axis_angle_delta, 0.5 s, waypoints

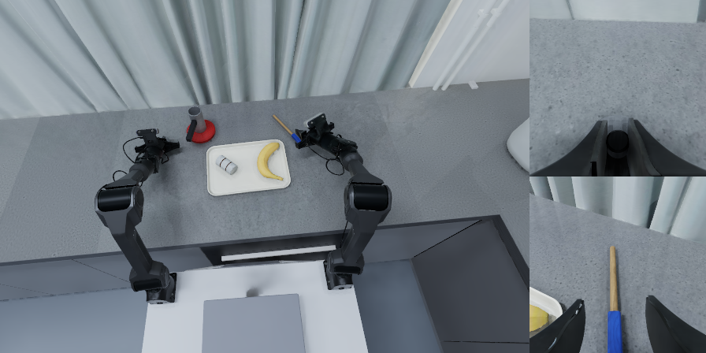R 483 -227 97, 79 46 -41, 51 -86 2, 43. L 533 324 22, 86 5 -51, 6 -100 0, 15. Camera -178 -44 917, 50 -3 -87, -7 -100 -1

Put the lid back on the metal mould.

right rotation: -0.07 -0.10 0.99 0.1; gripper: 4.4
left position: 1.2 -5.2 13.2; rotation: 0.06 -0.54 -0.84 6.4; gripper: 0.0
